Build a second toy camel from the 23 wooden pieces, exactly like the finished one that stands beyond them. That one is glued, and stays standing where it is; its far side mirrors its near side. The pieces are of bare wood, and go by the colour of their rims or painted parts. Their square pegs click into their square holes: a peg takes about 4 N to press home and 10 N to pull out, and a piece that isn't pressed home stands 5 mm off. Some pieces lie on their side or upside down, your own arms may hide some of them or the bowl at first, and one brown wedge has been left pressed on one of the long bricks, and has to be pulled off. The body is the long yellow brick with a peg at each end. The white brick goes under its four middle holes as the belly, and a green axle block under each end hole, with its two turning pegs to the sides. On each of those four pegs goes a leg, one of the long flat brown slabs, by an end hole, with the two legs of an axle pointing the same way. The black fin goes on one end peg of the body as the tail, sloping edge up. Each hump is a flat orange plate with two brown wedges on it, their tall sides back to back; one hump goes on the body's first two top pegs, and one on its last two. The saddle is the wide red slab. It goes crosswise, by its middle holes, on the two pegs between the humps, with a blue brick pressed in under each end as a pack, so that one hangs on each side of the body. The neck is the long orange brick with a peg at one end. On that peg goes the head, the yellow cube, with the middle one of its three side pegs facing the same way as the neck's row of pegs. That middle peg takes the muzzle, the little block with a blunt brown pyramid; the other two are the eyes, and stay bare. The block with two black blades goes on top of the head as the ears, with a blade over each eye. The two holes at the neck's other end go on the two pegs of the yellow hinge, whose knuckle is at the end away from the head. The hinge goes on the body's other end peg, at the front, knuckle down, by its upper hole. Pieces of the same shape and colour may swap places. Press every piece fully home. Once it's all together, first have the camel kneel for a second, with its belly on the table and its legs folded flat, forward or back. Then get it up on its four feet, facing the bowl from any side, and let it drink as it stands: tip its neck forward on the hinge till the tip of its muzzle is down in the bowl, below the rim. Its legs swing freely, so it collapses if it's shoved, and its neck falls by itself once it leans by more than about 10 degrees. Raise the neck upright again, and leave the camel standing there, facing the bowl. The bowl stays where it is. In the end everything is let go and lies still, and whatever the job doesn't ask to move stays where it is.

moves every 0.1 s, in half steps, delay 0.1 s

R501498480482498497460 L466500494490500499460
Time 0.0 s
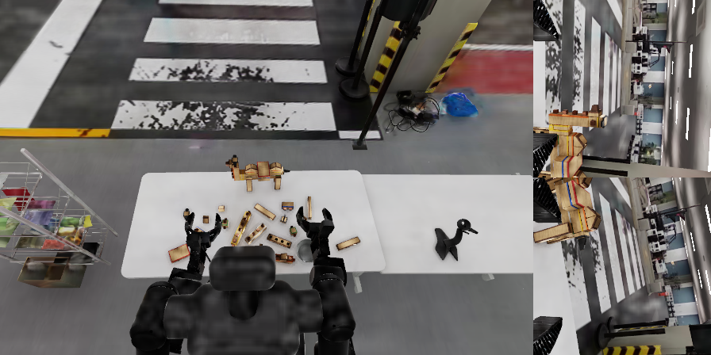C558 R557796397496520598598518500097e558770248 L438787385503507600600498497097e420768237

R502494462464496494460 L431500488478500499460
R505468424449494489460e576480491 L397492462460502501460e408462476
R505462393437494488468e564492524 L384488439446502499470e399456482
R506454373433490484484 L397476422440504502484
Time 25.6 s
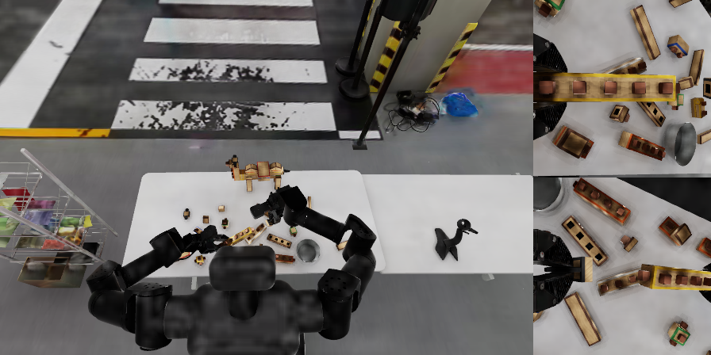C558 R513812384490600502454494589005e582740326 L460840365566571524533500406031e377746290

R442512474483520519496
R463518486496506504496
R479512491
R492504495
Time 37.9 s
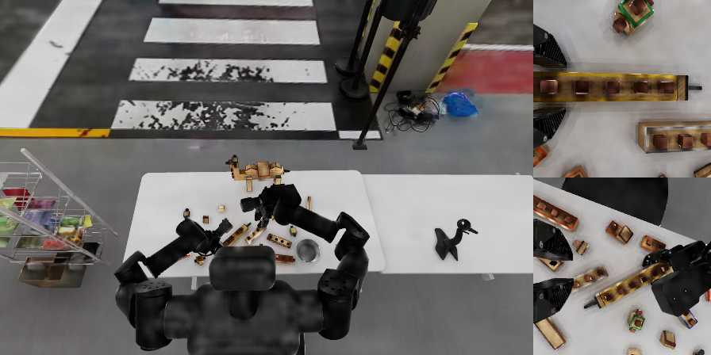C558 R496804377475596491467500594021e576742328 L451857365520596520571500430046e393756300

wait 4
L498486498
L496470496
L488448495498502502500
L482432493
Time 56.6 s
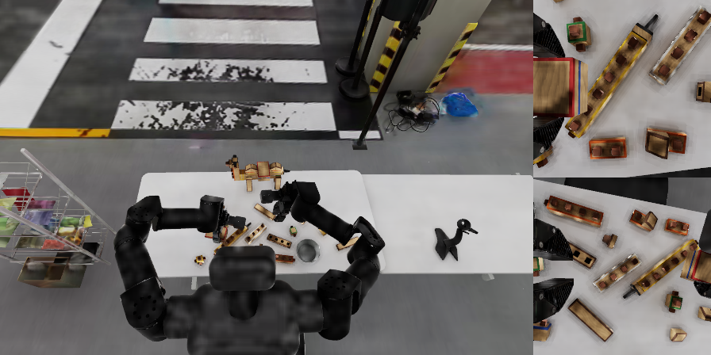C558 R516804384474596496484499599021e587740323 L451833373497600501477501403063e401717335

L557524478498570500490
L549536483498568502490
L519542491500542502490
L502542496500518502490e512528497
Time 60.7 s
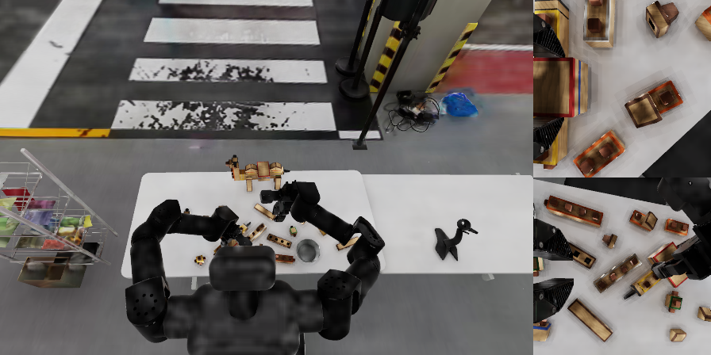C558 R516804384474596496484499599021e586740323 L463850370497600503431500428063e412725337

L502502498
hold
L502502496
L502502496
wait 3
L500504498
L500506498
L498508498
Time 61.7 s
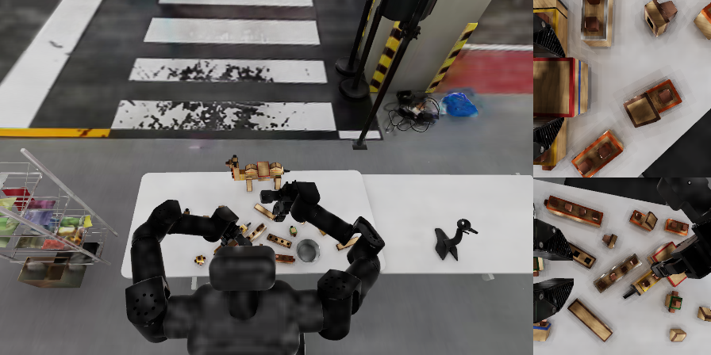C558 R516804384474596496484499599021e586740323 L463851369497600503430500428063e412725337

L496508500
L496510498
L496512496
L496514496
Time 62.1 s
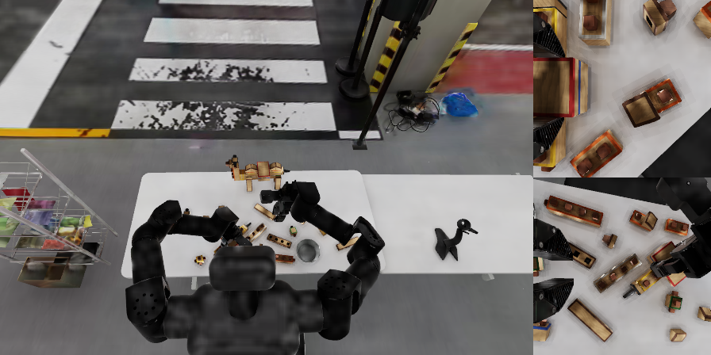C558 R516804384474596496484499599021e586740323 L463851369498600502430500428063e412726336

L496516494
L496516494
L496516496
L496512498
L498508502
L498506504
L498504504e496512494
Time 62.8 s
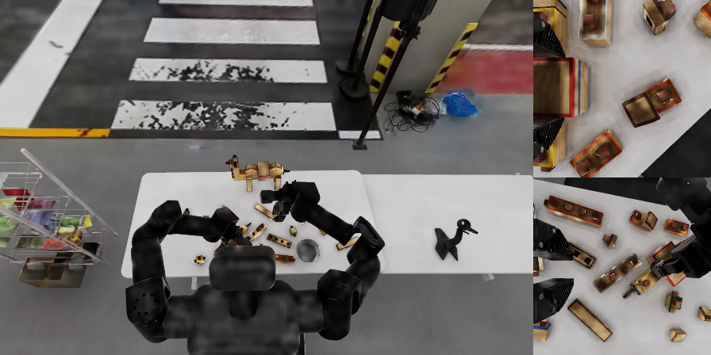C558 R516804384474596496484499599021e586740323 L463851369497600502430500428063e412726336

L498506504e494512492
L496506500
L496506500
L496504500
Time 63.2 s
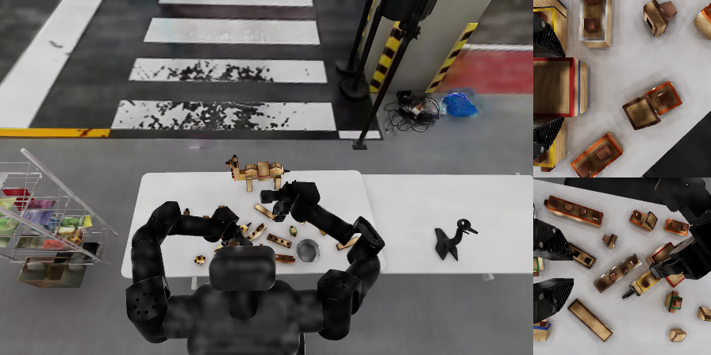C558 R516804384474596496484499599021e586740323 L463851370498600502430500428063e412727336

L496504500
L496504500
L496504500
L496504500
L494506500
L494504500
L496504500
L496504500
L496504500
L498506498500500498490
L500506496498500496490
L498510494
L497514492
L495516490
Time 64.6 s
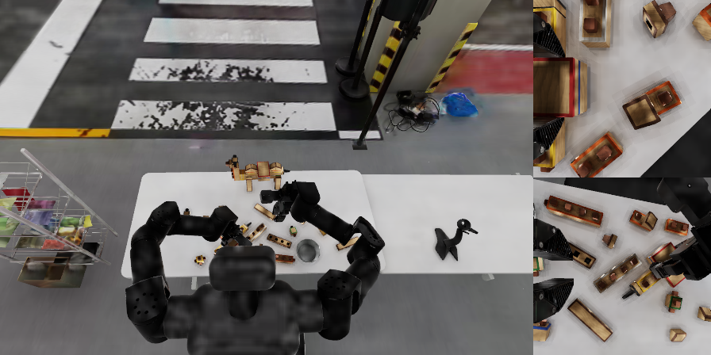C558 R516804384474596496484499599021e586740323 L463851370499600502430500429063e411727336

L495520488
L495520488
L495518488
L498514494
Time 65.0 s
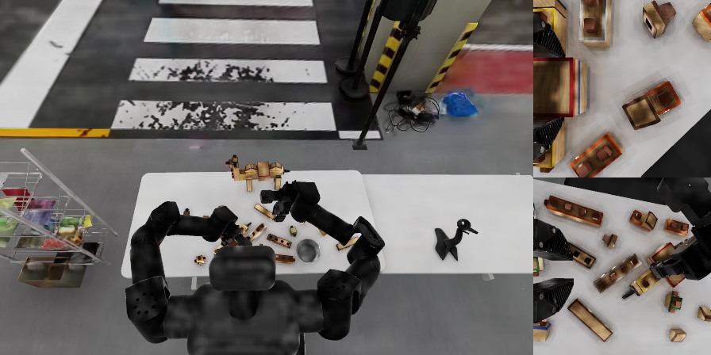C558 R516804384474596496484499599021e586740323 L463851370499600502430501428063e411727335

L498508498
L500508500
L500506502
L500506500
L500500500
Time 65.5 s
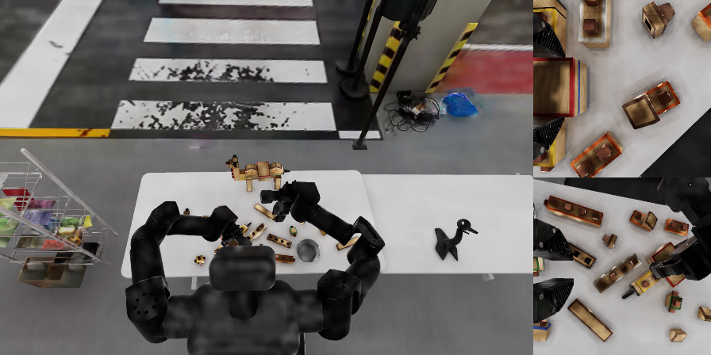C558 R516804384474596496484499599021e586740323 L464851370499600501430500429063e411727336

L500500500
L498508494
L498508494
L498506494
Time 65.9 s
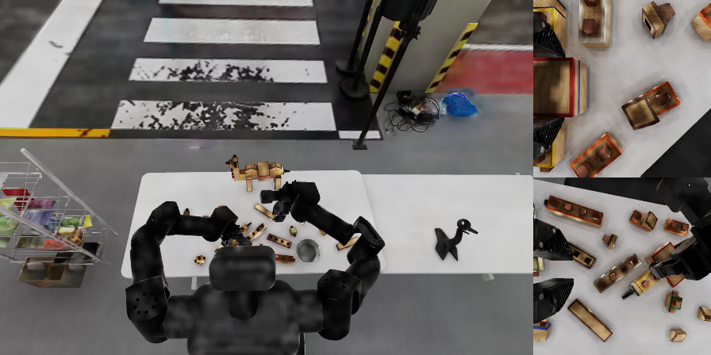C558 R516804384474596496484499599021e586740323 L464851370499600502430501429063e411727336

L498506494
L495510492496500500490
L495512488494500498490
L495514486
L493518486
L493520484
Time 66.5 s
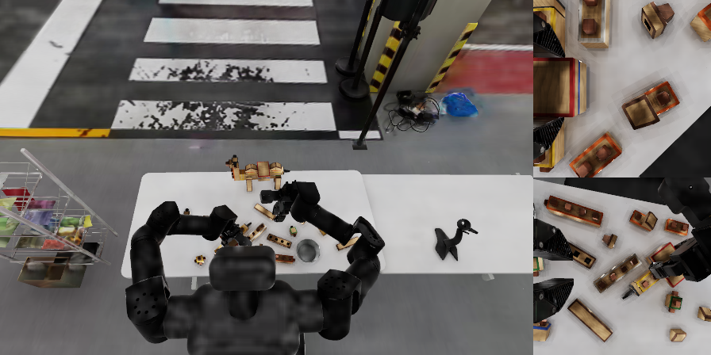C558 R516804384474596496484499599021e586740323 L464851370500600500430500429063e411727335

L493522482
L491526481
L491528479
L491528479
L491528479
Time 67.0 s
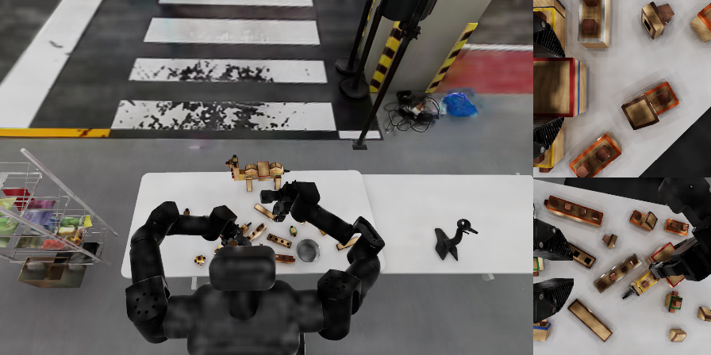C558 R516804384474596496484499599021e586740323 L464851370501600501430501429063e411727335

L493522484
L495516490
L495514492
L496512494
L496510494
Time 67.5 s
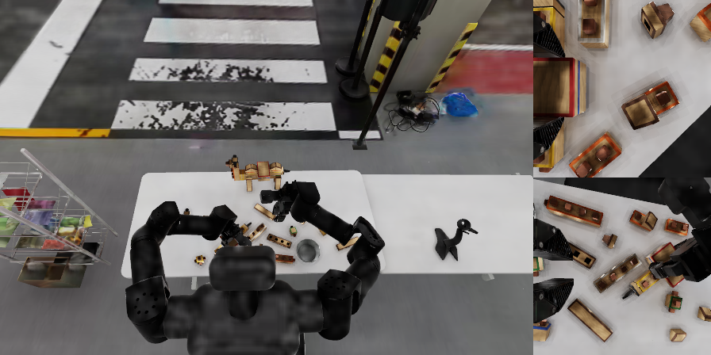C558 R516804384474596496484499599021e586740323 L464851370500600500430500429063e411727335

L496510494
L496510494
L496510494
L496510494
L496510494
L496510494
L496510494
L496510494
L496510494
L496510494
L496510494
L496510494
L495512492498500498490
L497512490496500496490
L495514490
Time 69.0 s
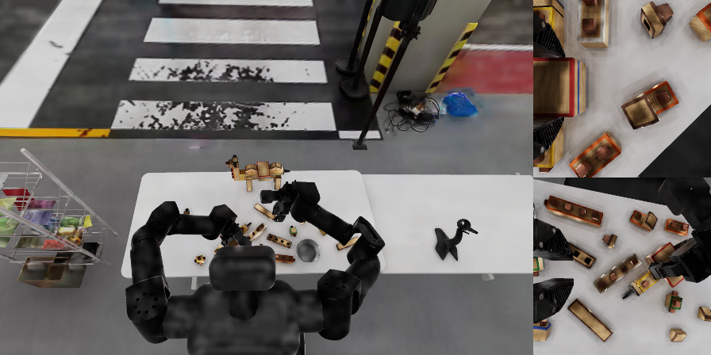C558 R516804384474596496484499599021e586740323 L464851370501600499430500429063e411727335

L495518490
L495520490
L495524490
L495524490
L495524490
L495520490
L495514492
L496512494
L496512494
L496512494
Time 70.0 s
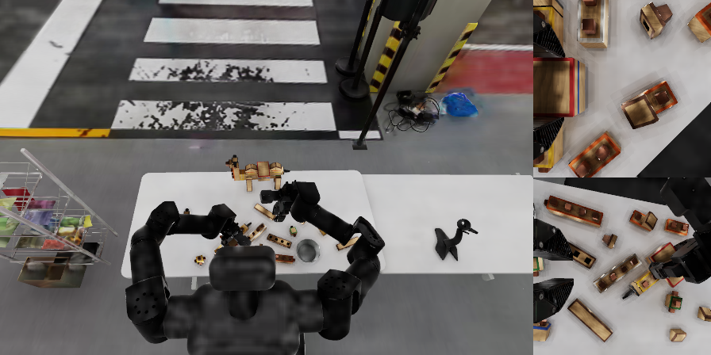C558 R516804384474596496484499599021e586740323 L464851370502600498430500429063e411728335

L496512494
L496512494
L496512494
L496512494
L496512494
L496512494
L496512494
L496512494
L496512494
L496510494
L496506494
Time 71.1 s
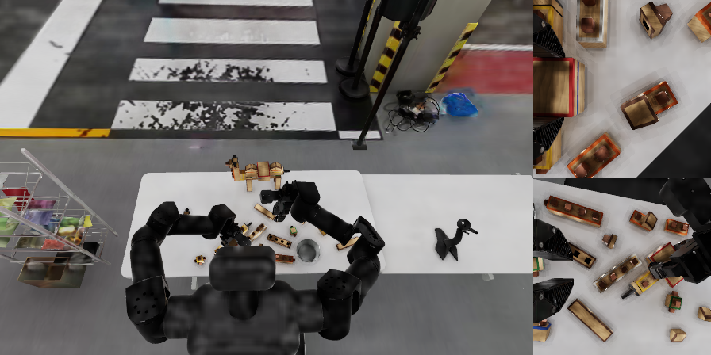C558 R516804384474596496484499599021e586740323 L464852370502600498430500429063e411728335

L496506494
L496506494
L496506494
L496506494
L496506494
L496506494
L496506494
L496506494
L496506494
L496506494500500500514
L496506494500500500513
L496506494498500500510
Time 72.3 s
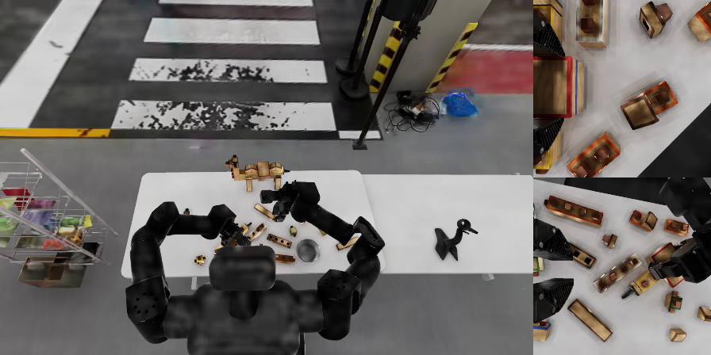C558 R516804384474596496484499599021e586740323 L464852369502600498429500429068e411728335

L496502498
hold
hold
hold
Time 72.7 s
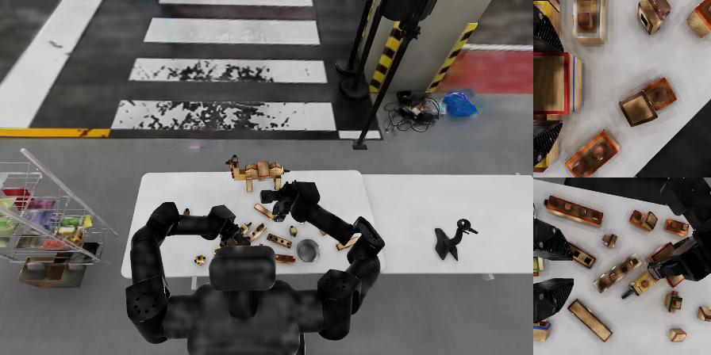C558 R516804384474596496484499599021e586740323 L464853369502600497429500429074e410728335

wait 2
L498482500
L500462500
L502452504
L504450504
L497470508504500502500
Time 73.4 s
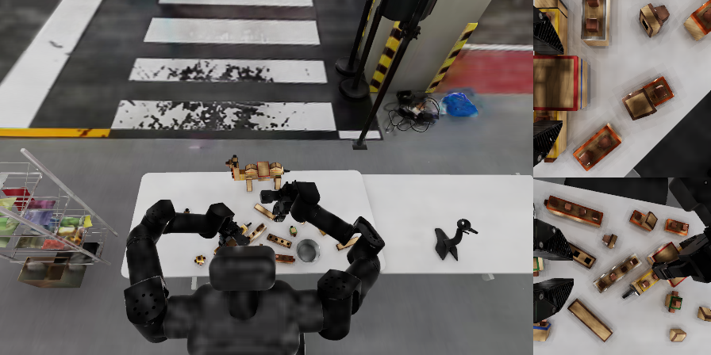C558 R516804384474596496484499599021e586740323 L463848368502600497430499429075e408725335

L495488510
L490498507
L492498506
L493498508504502502500
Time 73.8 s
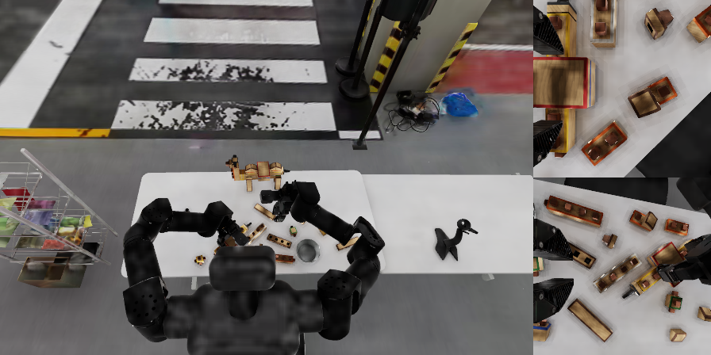C558 R516804384474596496484499599021e586740323 L461844370501600498430499429075e406722336

L493498510
L493500508
L496498506
L498498504
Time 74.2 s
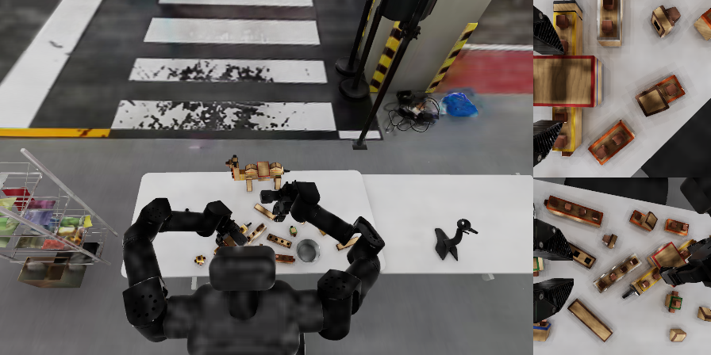C558 R516804384474596496484499599021e586740323 L459844371500600499430500429075e406722335

hold
hold
L504498502
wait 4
L504498504502500500460
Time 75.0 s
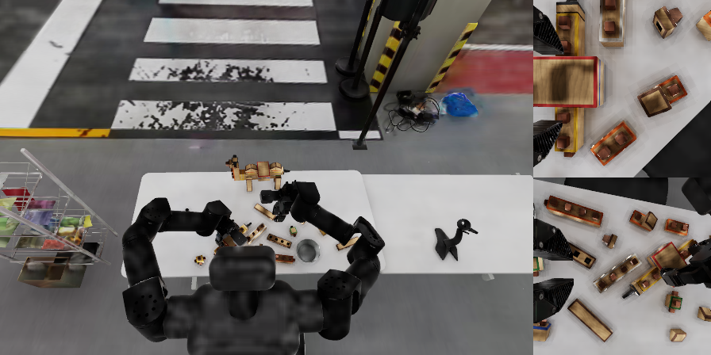C558 R516804384474596496484499599021e586740323 L459844371500600500429500429075e405721335

L506494508502500500460
L504496506500500502460
L502498504500500502475
L498504502500498500487
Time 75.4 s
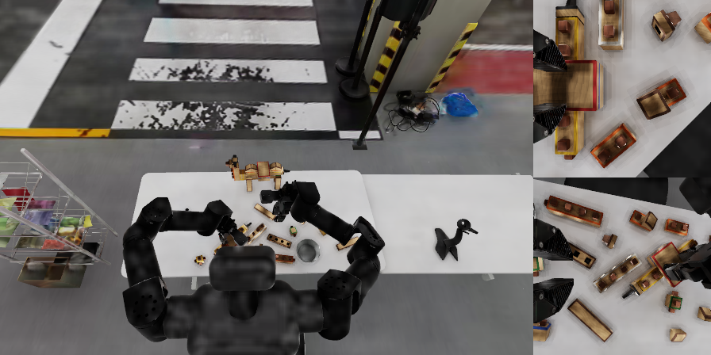C558 R516804384474596496484499599021e586740323 L460843372500600501429500430033e406721336

L496508502500498500494
L496510500
L498510500
L500510498
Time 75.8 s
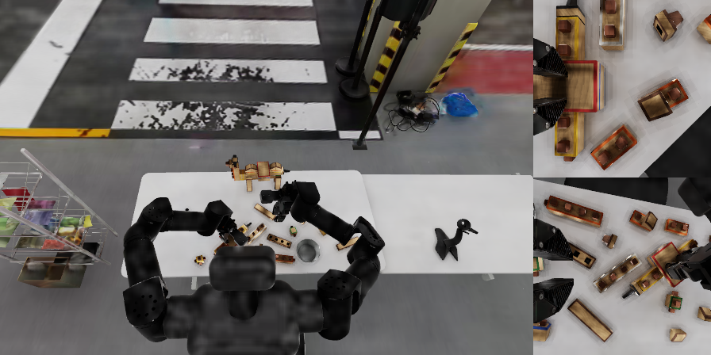C558 R516804384474596496484499599021e586740323 L460844372500600501429500429024e406722336

L498510496
L496510496
L496510496
L496512496
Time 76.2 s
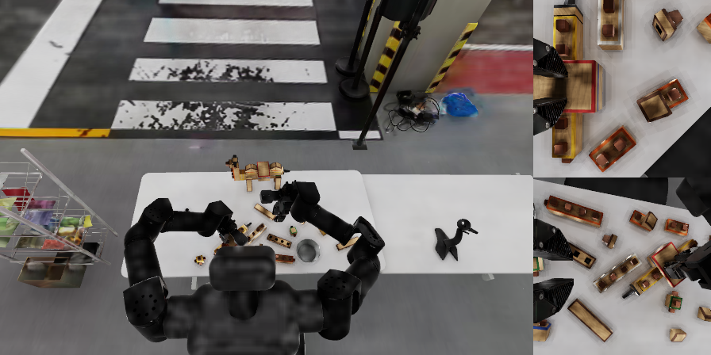C558 R516804384474596496484499599021e586740323 L460845372500600501429501429024e407723336

L494514494
L494514492
L494514492
L494512492
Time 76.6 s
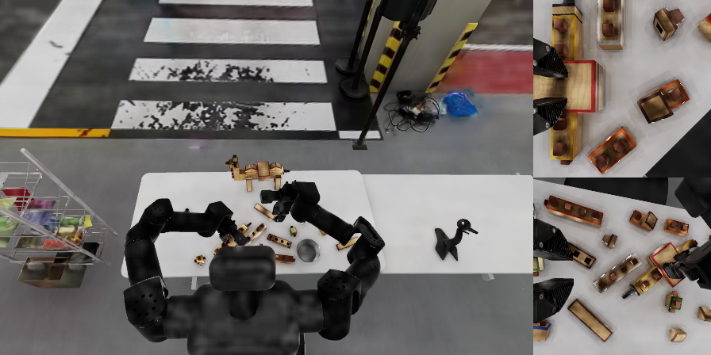C558 R516804384474596496484499599021e586740323 L460846372500600501429501429024e407723336

L494510492
L496506496
L496504498
L498494500
L498484500
L498486500
L498494502
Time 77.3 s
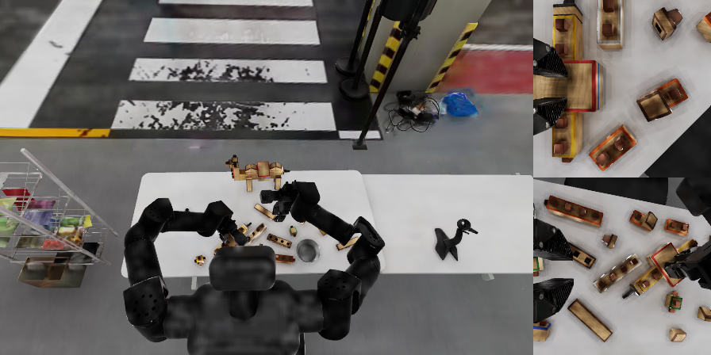C558 R516804384474596496484499599021e586740323 L460845372500600501429501430024e407722336

hold
hold
L496496494
L493490490
L496496494
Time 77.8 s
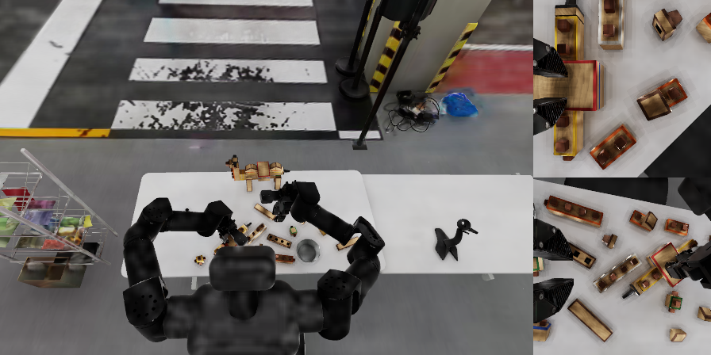C558 R516804384474596496484499599021e586740323 L460844372500600501429501429024e406722336

L496506498
L496510498
L498512498
L500510500
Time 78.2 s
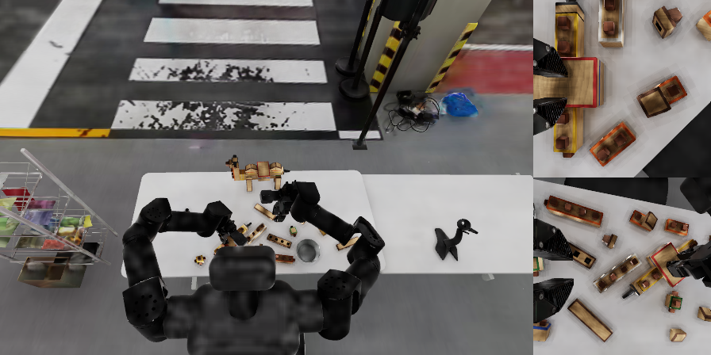C558 R516804384474596496484499599021e586740323 L459844371500600501430500429024e406722335

L500510500
L498508498
L498508498
L498508498
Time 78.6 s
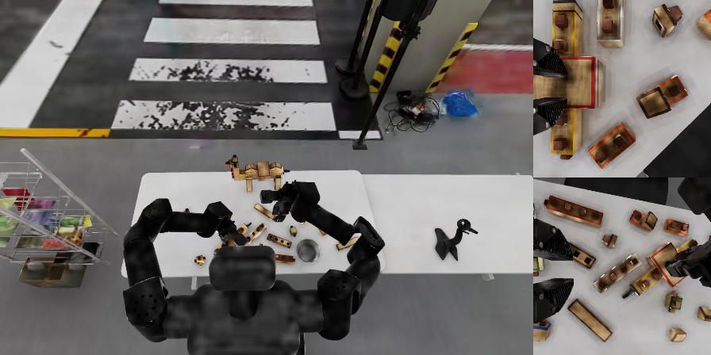C558 R516804384474596496484499599021e586740323 L459845371500600501429500429024e406723335

L498510500
L500510500
L498510500
L498508498
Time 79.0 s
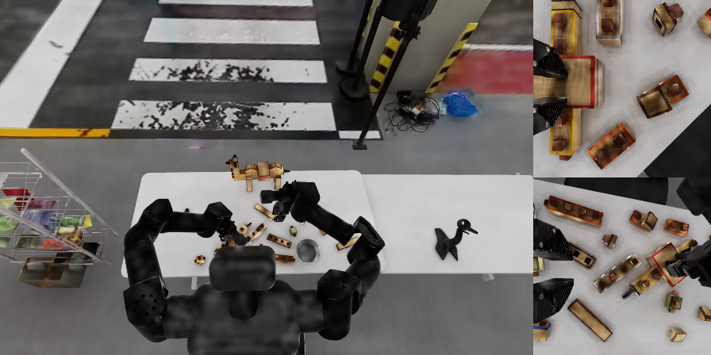C558 R516804384474596496484499599021e586740323 L459846371500600500429500429023e407723335

L498506498
L498504498
L498502498
L498494500
L498484500
L498486500
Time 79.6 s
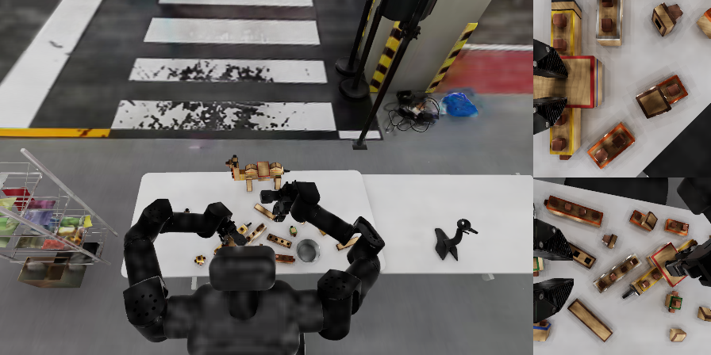C558 R516804384474596496484499599021e586740323 L459845371500600501429500429023e406723335

L500494500
hold
hold
hold
L498486500500498500532
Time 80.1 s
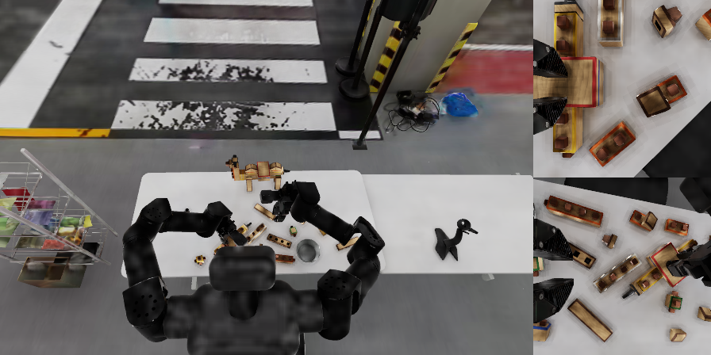C558 R516804384474596496484499599021e586740323 L459844371500600501429500429023e405721335

L500470500500498500532
L499456510502478494524
L497450516505458488509
L494460526509444485500
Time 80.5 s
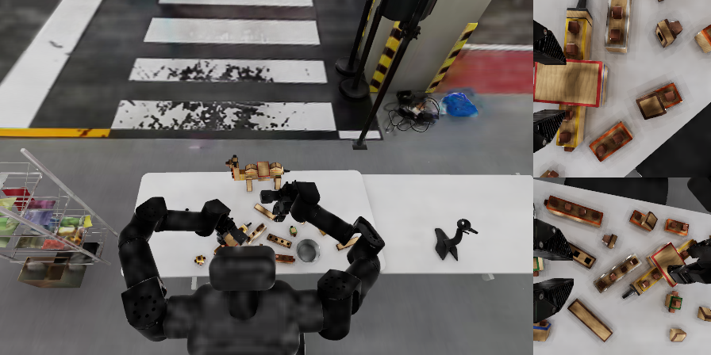C558 R516804384474596496484499599021e586740323 L458838372502600501438502421053e402720334

L496470532509438483500
L492482537507436482500
L491486541509436481500
L489492543509434481500
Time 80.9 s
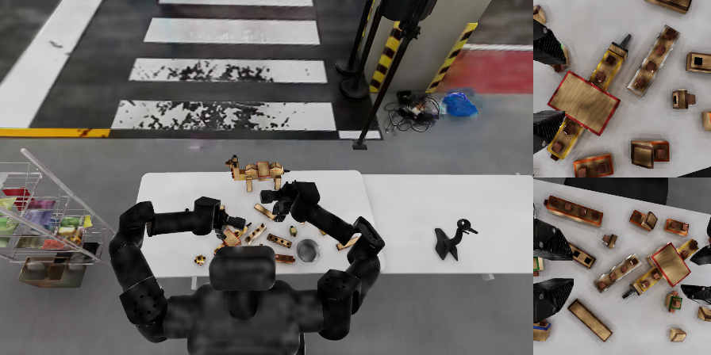C558 R516804384474596496484499599021e586740323 L456832379511599511480513403054e395722330

L489496543507436482500e490556469
L483500547507434482500
L483502547507432482500
L483504549507434484500
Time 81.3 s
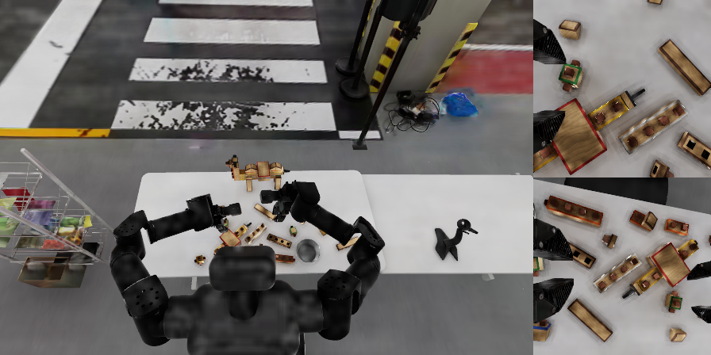C558 R516804384474596496484499599021e586740323 L453831389516596523528518406054e393733324

L485506551509434481500
L483512547507432482500
L479516545505432482500
L483518545507434482500
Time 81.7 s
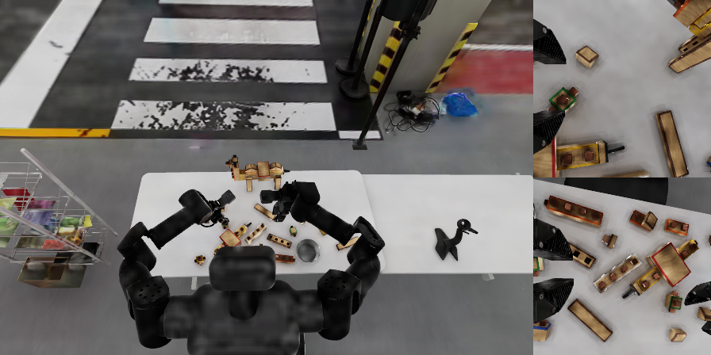C558 R516804384474596496484499599021e586740323 L450832400513592537570518431054e398744319

L479522545507432482500
L483528541507432480500
L483530541507432480500
L482542535505432480500
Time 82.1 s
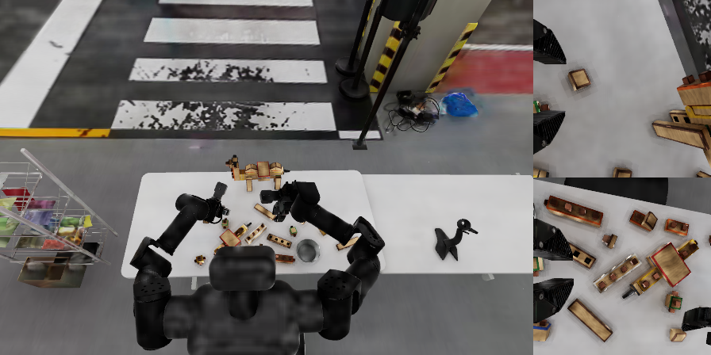C558 R516804384474596496484499599021e586740323 L447834409506589546594511467054e406754315

L486552531505434480500
L491552515501462490500
L496548504498488498500
L494526504
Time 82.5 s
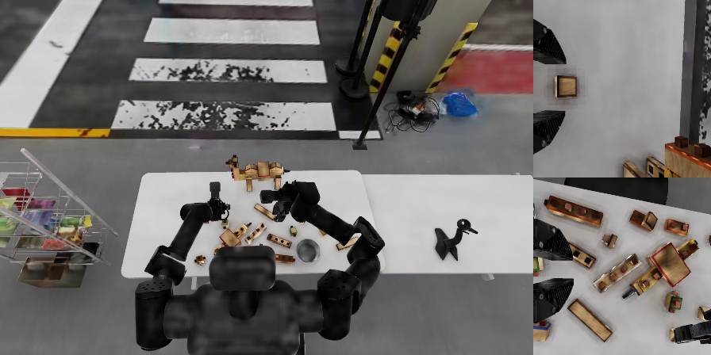C558 R516804384474596496484499599021e586740323 L444843416496586550600500507054e418760313

L498508500
hold
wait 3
L498518504
L499532508
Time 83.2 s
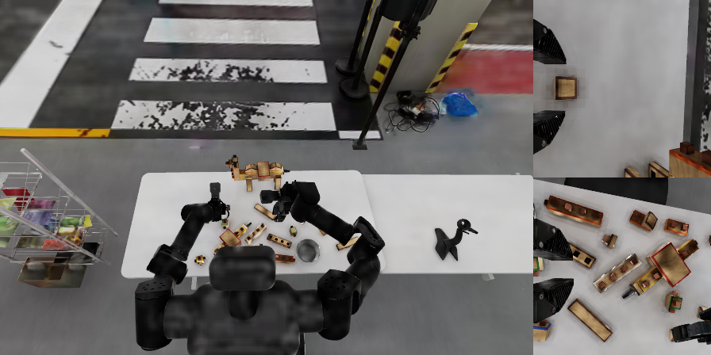C558 R516804384474596496484499599021e586740323 L444845416496587550600500508054e419760313

L500530506
L500522506
L501520508
L500520506
